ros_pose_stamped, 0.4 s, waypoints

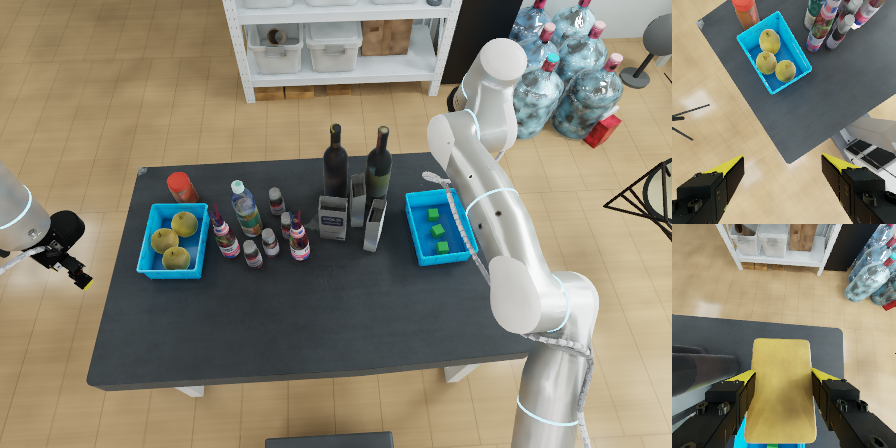R 907 -375 248, 31 10 -95, 12 -99 -6, 55. L 501 547 316, 0 1 -100, -54 -84 0, 81. Camera 95 -17 1204, 50 -2 -87, -4 -100 0
right_pose: {position: {x: 0.9074, y: -0.3750, z: 0.2478}, orientation: {x: -0.985, y: -0.056, z: -0.160, w: 0.039}}
right_gripper: {position: 0.0545}
left_pose: {position: {x: 0.5012, y: 0.5473, z: 0.3158}, orientation: {x: -0.960, y: 0.280, z: 0.001, w: 0.003}}
left_gripper: {position: 0.0807}

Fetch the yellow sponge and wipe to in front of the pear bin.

right_pose: {position: {x: 0.8437, y: -0.3768, z: 0.2922}, orientation: {x: -0.971, y: -0.161, z: -0.165, w: 0.065}}
right_gripper: {position: 0.0136}
left_pose: {position: {x: 0.5010, y: 0.5471, z: 0.3160}, orientation: {x: -0.960, y: 0.280, z: -0.001, w: 0.003}}
left_gripper: {position: 0.0803}
